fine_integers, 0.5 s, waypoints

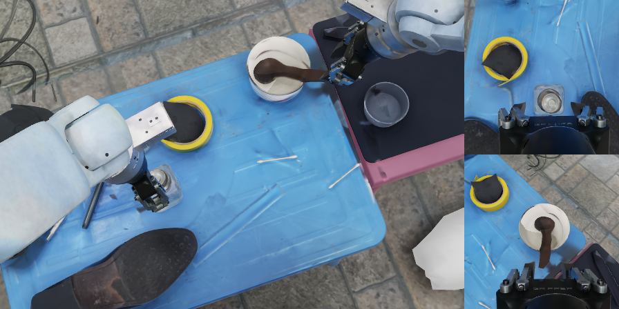R 473 -301 127, 27 21 -94, 63 -78 1, 41. L 438 31 99, 1 -18 -98, -100 -2 -1, 74. Camera 123 54 1196, 26 -13 -96, -46 -89 0
47341,-30064,12688,-28161,-9995,-5076,4124,43824,3053,9910,21568,-21112,2003,7364

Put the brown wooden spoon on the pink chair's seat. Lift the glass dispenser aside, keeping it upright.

47963,-29028,9166,-29023,-7982,-5050,3118,43614,2316,5876,21144,-21432,1872,6400
